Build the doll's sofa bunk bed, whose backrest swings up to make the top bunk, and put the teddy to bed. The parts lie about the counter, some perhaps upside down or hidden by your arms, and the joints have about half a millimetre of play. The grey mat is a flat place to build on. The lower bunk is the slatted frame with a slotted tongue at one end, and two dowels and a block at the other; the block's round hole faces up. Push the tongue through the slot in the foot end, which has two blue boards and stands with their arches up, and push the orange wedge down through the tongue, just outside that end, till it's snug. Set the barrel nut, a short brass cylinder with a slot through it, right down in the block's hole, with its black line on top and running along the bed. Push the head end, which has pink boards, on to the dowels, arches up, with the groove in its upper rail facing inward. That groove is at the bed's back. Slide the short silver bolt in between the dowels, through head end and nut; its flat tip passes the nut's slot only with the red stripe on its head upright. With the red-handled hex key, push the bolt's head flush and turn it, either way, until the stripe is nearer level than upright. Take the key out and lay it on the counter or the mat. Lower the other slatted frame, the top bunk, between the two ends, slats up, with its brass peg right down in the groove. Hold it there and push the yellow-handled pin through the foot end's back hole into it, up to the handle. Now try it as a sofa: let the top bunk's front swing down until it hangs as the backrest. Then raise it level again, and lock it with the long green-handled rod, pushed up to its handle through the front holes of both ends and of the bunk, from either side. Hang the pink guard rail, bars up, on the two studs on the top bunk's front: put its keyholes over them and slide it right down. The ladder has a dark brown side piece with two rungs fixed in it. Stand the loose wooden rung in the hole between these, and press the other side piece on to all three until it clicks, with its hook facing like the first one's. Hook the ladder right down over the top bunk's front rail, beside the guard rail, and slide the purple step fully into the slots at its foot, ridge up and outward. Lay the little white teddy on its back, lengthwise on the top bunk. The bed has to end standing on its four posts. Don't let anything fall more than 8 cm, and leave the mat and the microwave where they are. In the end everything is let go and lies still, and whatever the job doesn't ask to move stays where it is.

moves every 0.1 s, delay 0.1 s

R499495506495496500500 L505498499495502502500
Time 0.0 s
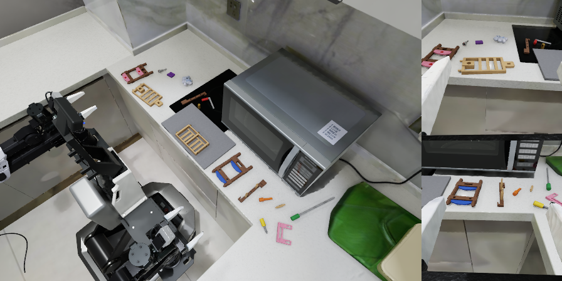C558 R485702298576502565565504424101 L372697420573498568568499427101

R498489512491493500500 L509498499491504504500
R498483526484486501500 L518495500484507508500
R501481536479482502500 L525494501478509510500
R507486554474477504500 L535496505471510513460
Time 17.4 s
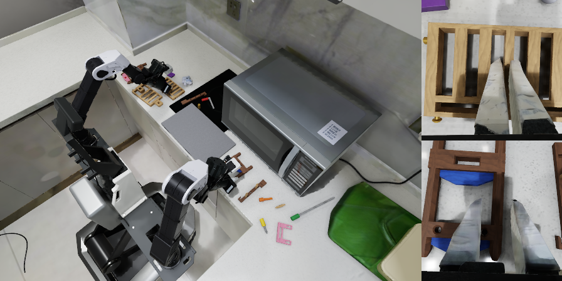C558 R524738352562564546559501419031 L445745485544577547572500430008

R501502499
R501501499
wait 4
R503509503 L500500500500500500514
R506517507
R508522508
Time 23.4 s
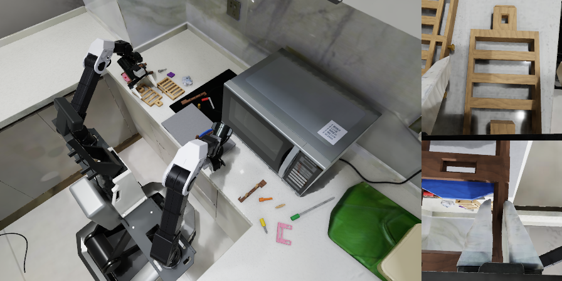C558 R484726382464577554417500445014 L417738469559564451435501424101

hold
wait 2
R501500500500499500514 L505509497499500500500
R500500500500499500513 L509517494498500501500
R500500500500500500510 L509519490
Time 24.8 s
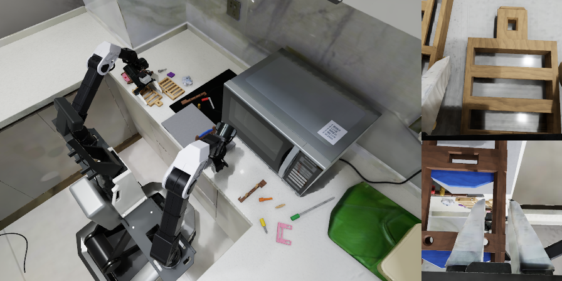C558 R486722379463577552417499444025 L423745466559564451436501423101

R503489497 L499501498499500500460
R503489498 L499501498500500500460
R503489498 L500501499500500500460
R502491499 L500501499500500500460
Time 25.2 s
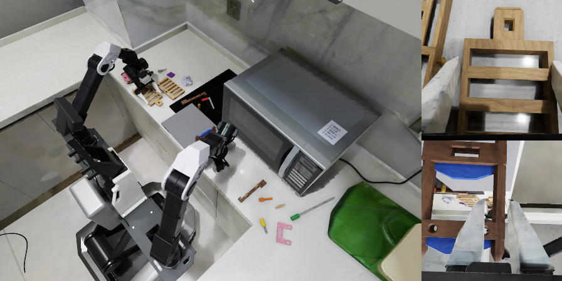C558 R487719377463577552417499444025 L423745466560564451436501423084

R501494499 L500501499500500501460
R501496500
R501497500
R501497500
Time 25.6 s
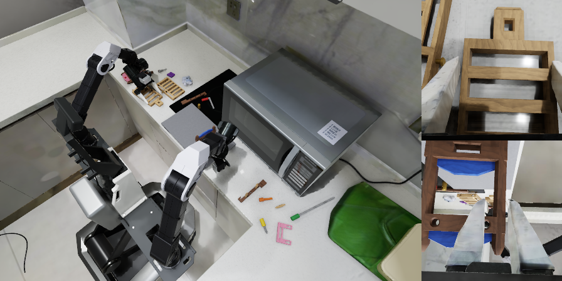C558 R487718377464577553417499444025 L423745465559564451436501423084

R500497500
R500498500
hold
hold
hold
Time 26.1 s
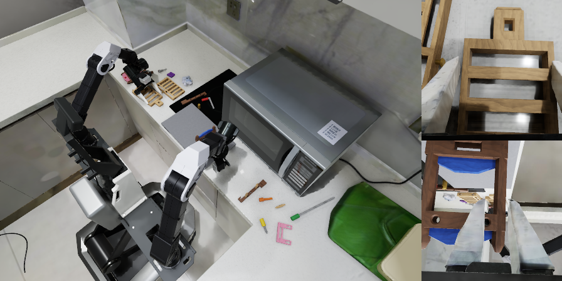C558 R487717377464577553417500444025 L423745465559564451436501423084

R497501494501497494500 L500490501
R495501488501494489500 L500480501
R490500477500490482500 L512476491501502499490
R487499472501487477500 L525477483503503499490
R484497467502484472505 L539485466503506500490
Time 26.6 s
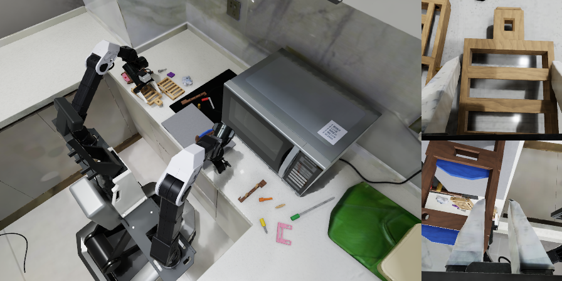C558 R486719372474583550425515436025 L424740463558564450436498424084

R483496465502481469505 L545492454503507501490
R482496467501480468500 L549495448502508500490
R483497471500480468500 L549494447502509500490
R485499478499480467500 L550494448502509499490
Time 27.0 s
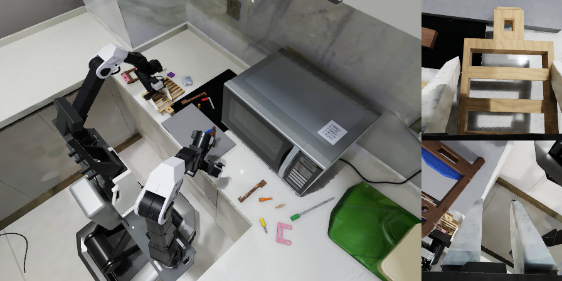C558 R482720358504589545461543418029 L444737443552567447429498429084

R486501484499480467500 L551494449502508498490
R487501493498480467500 L551495449501508497490
R488502499496481467500 L551495450500508497490
R489501511496482467500 L552494453500508497490
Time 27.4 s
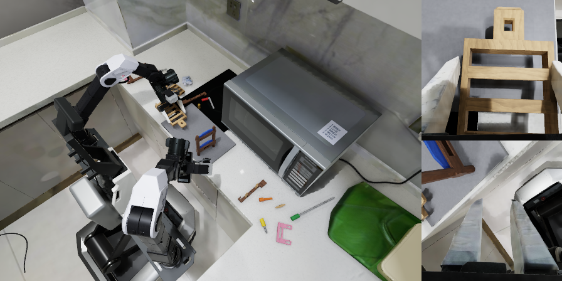C558 R480720354531584545500547412029 L459736425547567442424498435084

R490502518495482467500 L550494455500507496490
R492505528493484467500 L542494462499506496490
R494509534491486466500 L535494469499506496490
R496512538491489469500 L526494479500503497490
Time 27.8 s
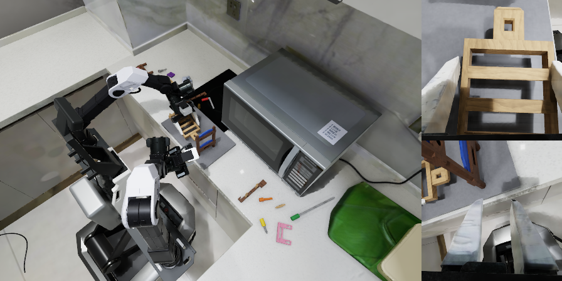C558 R480717362557565550539531414029 L475736408543565438419498442084

R497514540491492472500 L519495486500501497490
R498514530493495479500 L511495493
R498514522495496486500 L507495499501501497490
R499511511496498492500 L504496502
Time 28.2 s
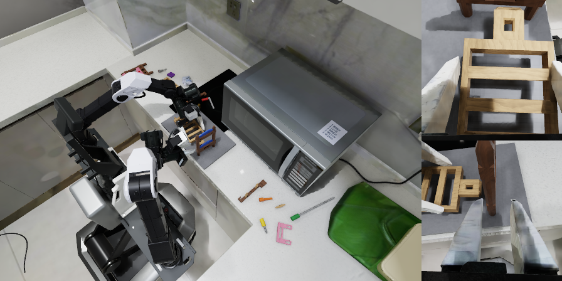C558 R480718375572547551555507417029 L480735403543564436418498443084

R499507507498499496500 L504496502
R498505503 L503496502
R498503502 L503495502
R498502500 L503496502
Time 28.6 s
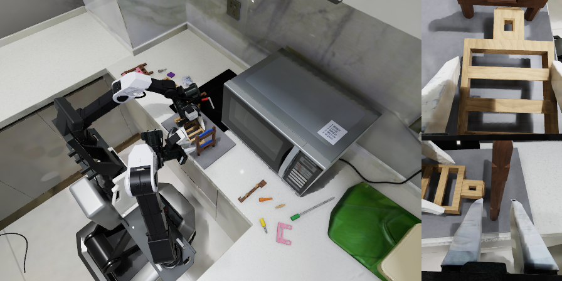C558 R480720377573544551556502417029 L481735403543564437418499443084

R499502500 L502498501
R499502500
R499502500
R499502500
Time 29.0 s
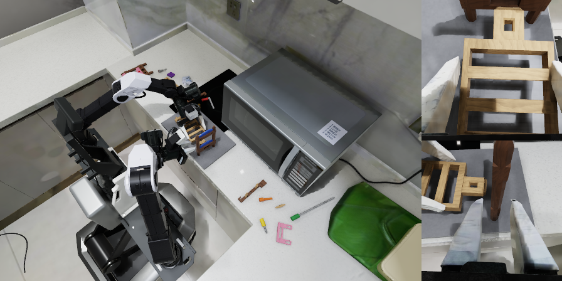C558 R480720378574544551556502417029 L481734403543564437418500443084

hold
hold
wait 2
R504507502
R507512504500501499500
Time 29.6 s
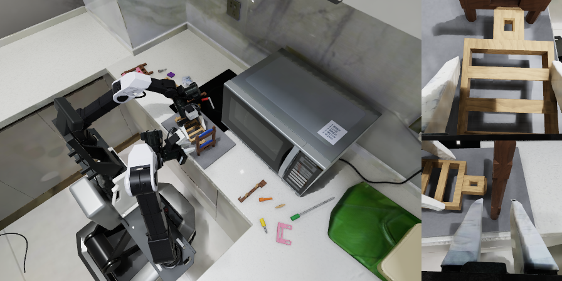C558 R480720378573543552557503418029 L481734403543564437418500443084

R508514503
R509514503
R509510503
R509508503
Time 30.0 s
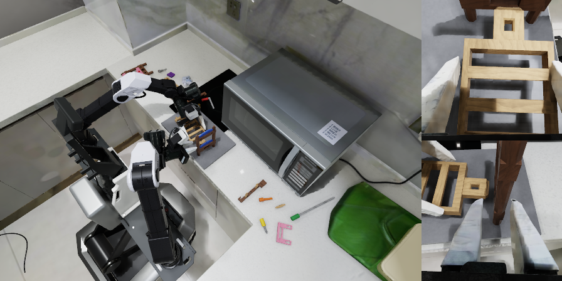C558 R482723380574543552556502417029 L481734403543564437418500443084

R506506501
R506505501
R506504503
R508505503
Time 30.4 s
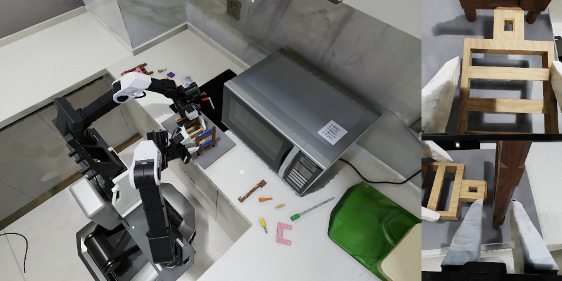C558 R484725381575543551556501417029 L481734403543564437418500443084

R507505503
R505503502
R503502501
R501500501500500500471
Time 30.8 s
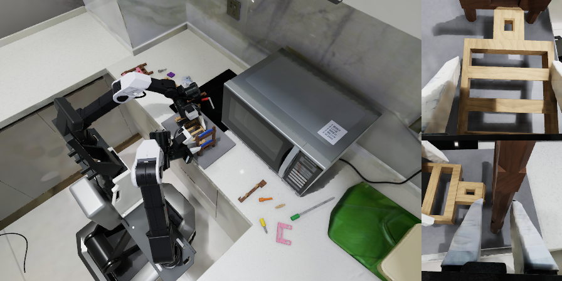C558 R486727382575543551556501417029 L481734403543564437418500443084

R501500501501500500471
R501499501501500500484
R501500500500500500487
R501499500500500500487
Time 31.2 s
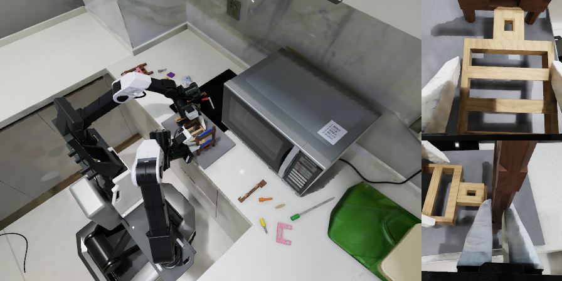C558 R486727382575543551556501417014 L481734403543564437418500443084

R501499499500500500487
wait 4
L502499502
L504499503
L506499500
L506498497
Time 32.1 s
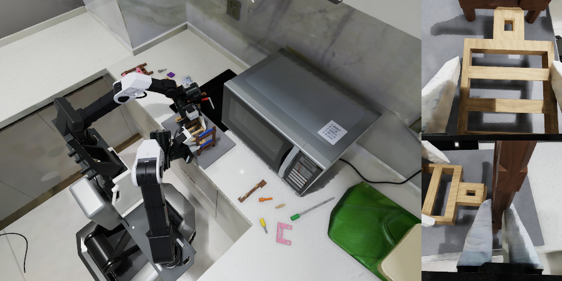C558 R486727382575543551556501417014 L482735403543564437417499444084

L504498497
L502498498
L502498499
L502498499
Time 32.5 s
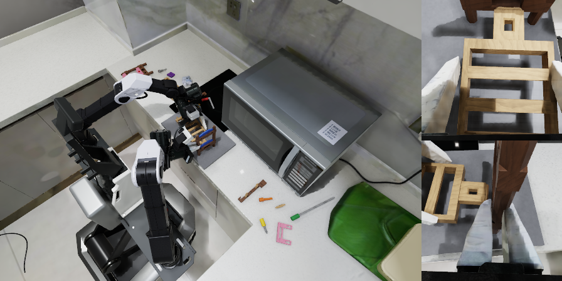C558 R486726382575543551556501417014 L483735403543564437417499444084

L502499499
L502498500
hold
hold
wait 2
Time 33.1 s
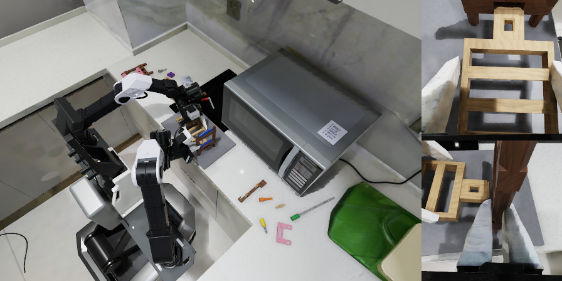C558 R486726382575543551556501417014 L483734403544564437417500444084

L500501499
L501500499
L501501497
L502501497
L502500496
L503500497
L503499497
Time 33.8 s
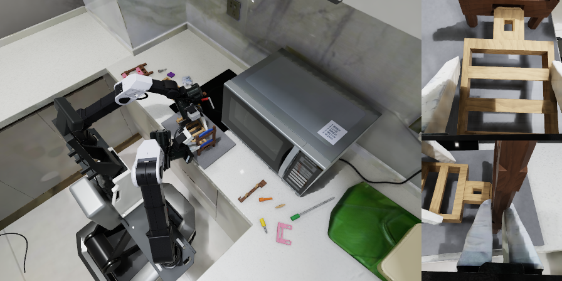C558 R486726382575543551556501417014 L484734402543564437418500443084

L503499496
L504500495
L505500493
L504500494
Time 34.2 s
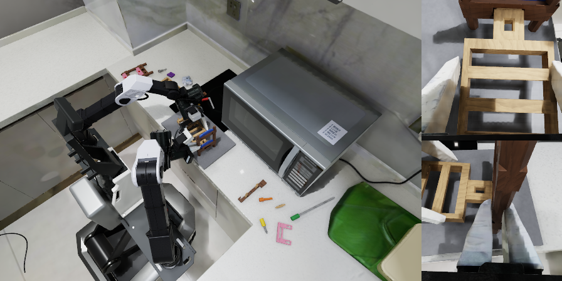C558 R486727382575543551556501417014 L485734400543564437418500443084

L504500494
L504500493
L503500494
L504500494
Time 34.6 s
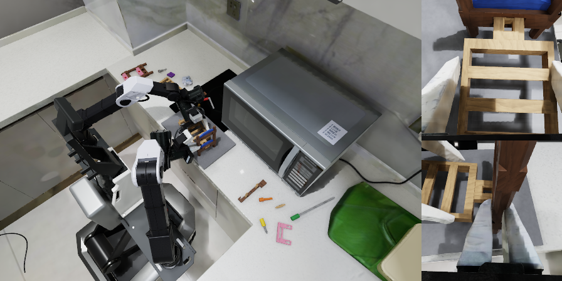C558 R486727382575543551556501417014 L486734399544564437418500443084

L504500493
L503500494
L503500495
L504500493
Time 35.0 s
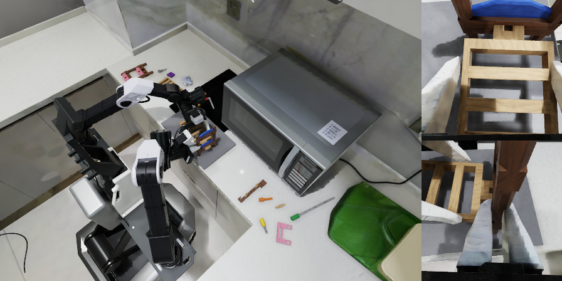C558 R486727382575543551556501417014 L487734397544564437418500443084

L504500494
L503500494
L504500494
L503500495
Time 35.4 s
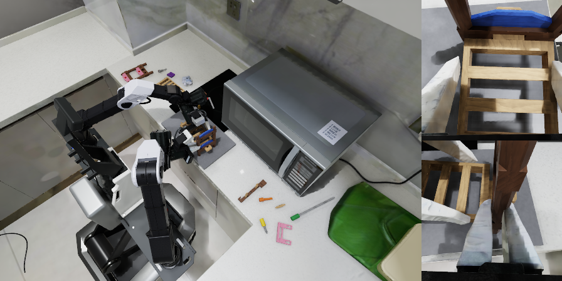C558 R486727382575543551556501417014 L489734395544564437418500443084

L502500497
hold
hold
hold
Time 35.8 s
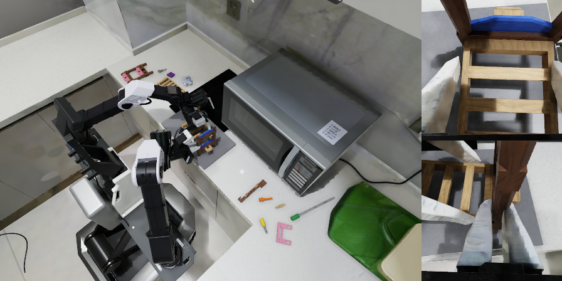C558 R486727382575543551556501417014 L489734394543564437418500443084

R500501500500500500514
R500501500500500500513
R500501500500500500510
hold
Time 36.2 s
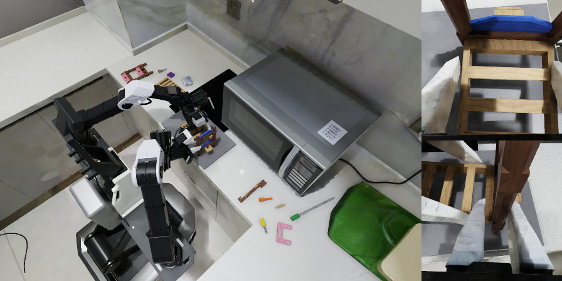C558 R486726382575543551556501417025 L489734394543564437417500444084

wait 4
R493495495
R485490489
R487485480499501501500
R493481473499502502500
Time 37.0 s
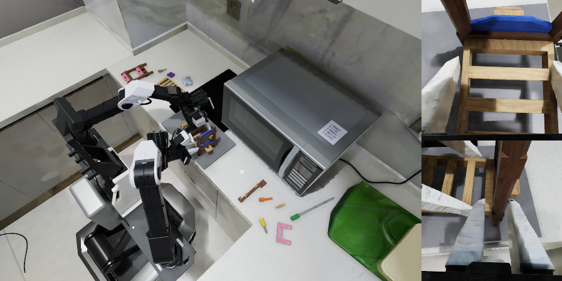C558 R483726379575544550556500417025 L489734394543564437418500443084

R515492458495506504500
R531503448493508507500
R546505442491511509506
R551500441491513510506
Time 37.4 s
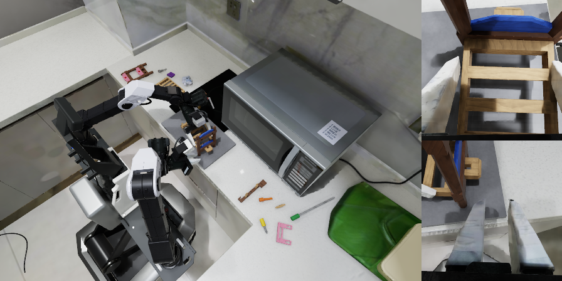C558 R488726364574554541550497414026 L489734394543564437418500443084

R556491447493514512500
R560486451494515513500
R566486457497516513500
R570488463499517513500
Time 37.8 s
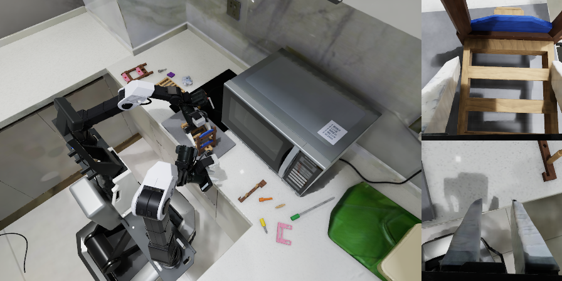C558 R507726344567571522538493408030 L489734394543564437418500443084

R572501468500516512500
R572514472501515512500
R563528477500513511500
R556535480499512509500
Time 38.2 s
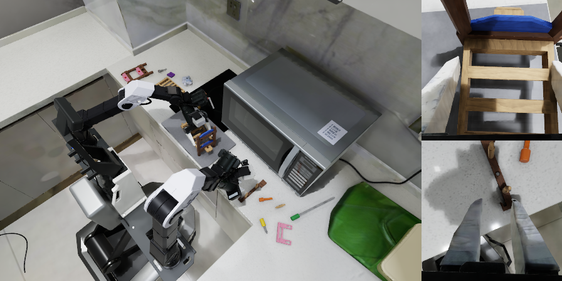C558 R531726334557581514524500403030 L489734394543564437417500443084

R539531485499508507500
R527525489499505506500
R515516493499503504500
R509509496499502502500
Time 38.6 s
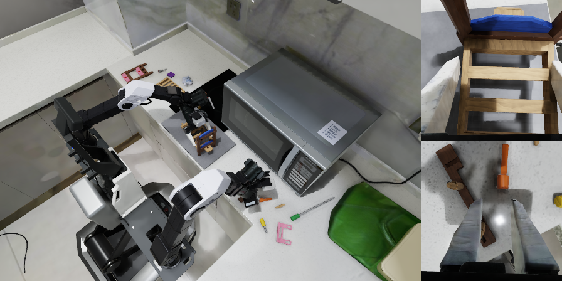C558 R544735329551585509515501401030 L489734394543564437417500443084

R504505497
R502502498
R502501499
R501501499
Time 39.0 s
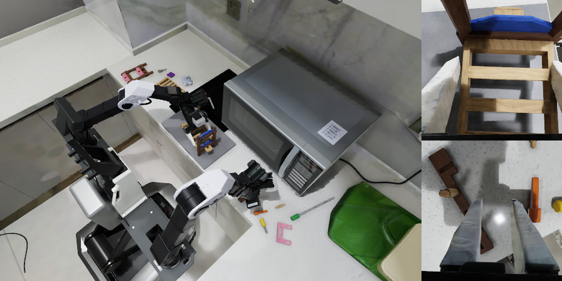C558 R546736328550586508514501401030 L489734394543564437417500443084

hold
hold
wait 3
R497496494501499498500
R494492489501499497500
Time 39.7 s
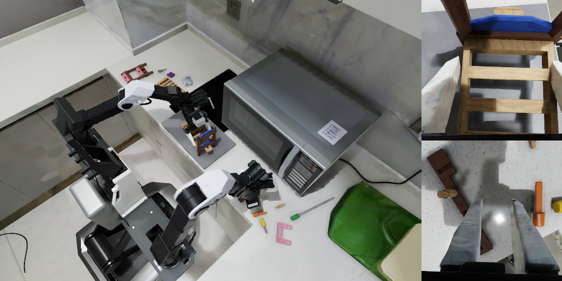C558 R546737328551586508514501401030 L489734394543564437417500443084

R489490479502498494500
R487487475503497491500
R484494470502498490500
R484501471502498490500
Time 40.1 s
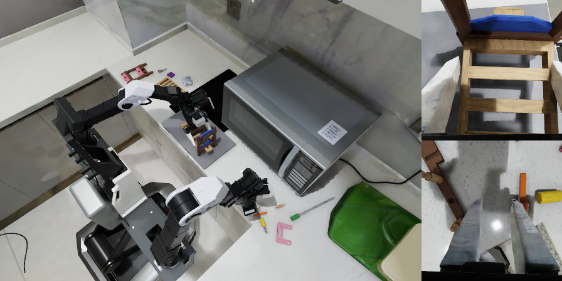C558 R542735321557581511519501402030 L489734394543564437417500443084

R486507477501499493500
R489509482500500496500
R494506490
R495504494
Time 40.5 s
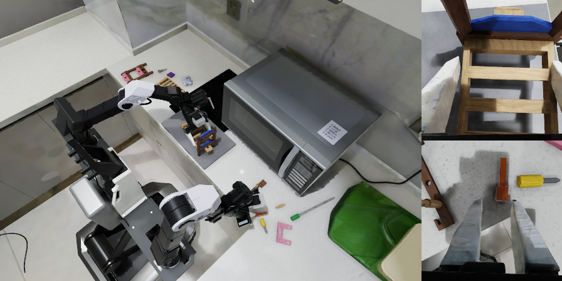C558 R538737313564576513520500402030 L489734394543564437417500443084

R497502497
R498501498
hold
hold
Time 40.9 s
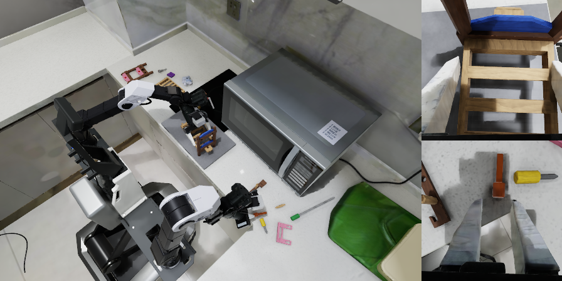C558 R538737313564576513520500402030 L489734394543564437417500443084

hold
hold
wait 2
R504508501
R507514502499500501500
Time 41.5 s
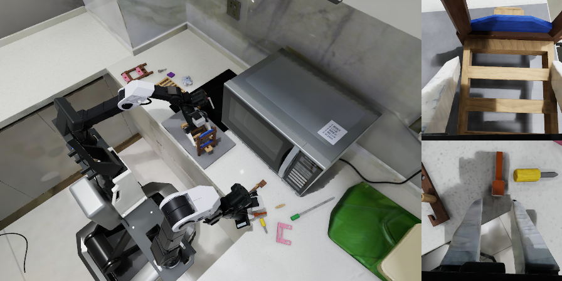C558 R538738313564575513520500402030 L489734394543564437417500443084

R506517501498500503500
R505516500498500503500
R507512501
R506511502
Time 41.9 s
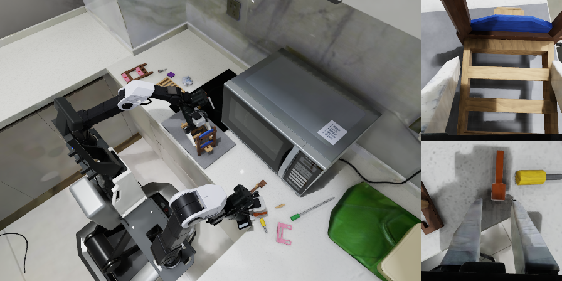C558 R540742313563577512520499402030 L489734394543564437417500443084

R505508502
R505507502
R506506502
R506507502
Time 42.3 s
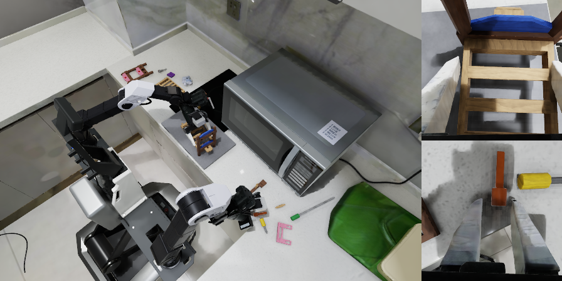C558 R541745313563577512520499402030 L489734394543564437417500443084

R506507501
R505505501
R503503501
R502501501500500500470
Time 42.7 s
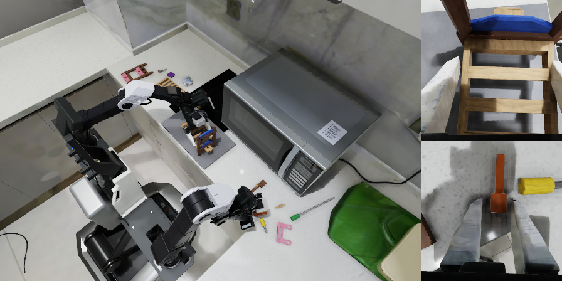C558 R542747313562577512520499402030 L489734394543564437417500443084

R502500501500500500470
R502500501500500500483
R502499501500500500486
R501500501500500500486
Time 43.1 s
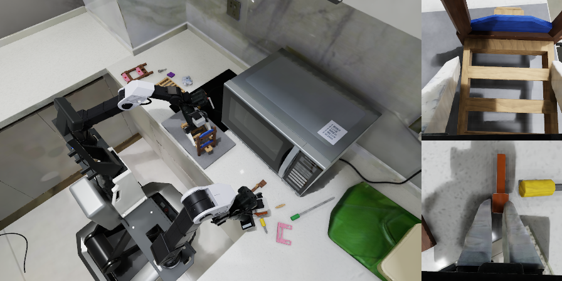C558 R543747314563577512520499402014 L489734394543564437417500443084

R500500501500500500486
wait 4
R500490500
R500480500
R495469510506502503490
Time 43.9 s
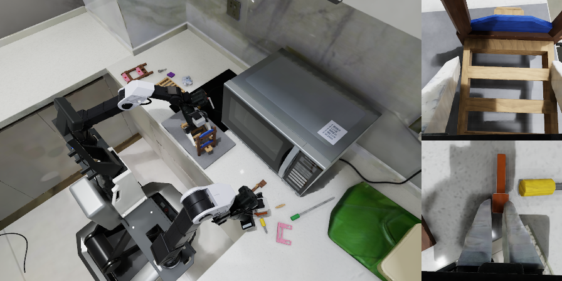C558 R542746313561578511520498402014 L489734394543564437417500443084

R492461520512503505490
R483455535520505510490
R477453544525507514490
R472457548526508518490
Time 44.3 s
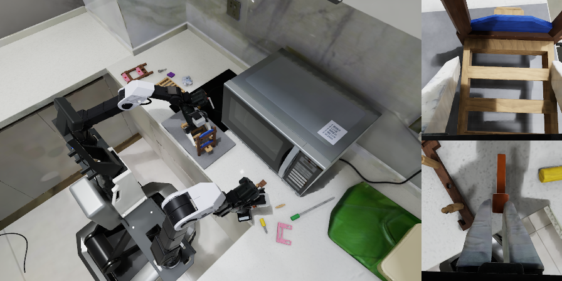C558 R537736322550584522510520402014 L489734394543564437417500443084

R469463548525509521490
R467473547521509525490
R466481546518509527490
R467488546515509529490
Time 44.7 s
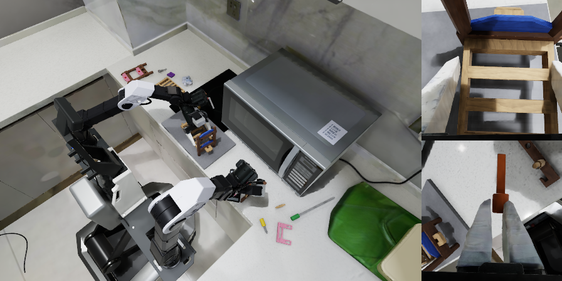C558 R525724340528585545483551415014 L489734394543564437417500443084

R466495546512509531490
R468499546508510533490
R468502546505509534490
R469502546502509534490
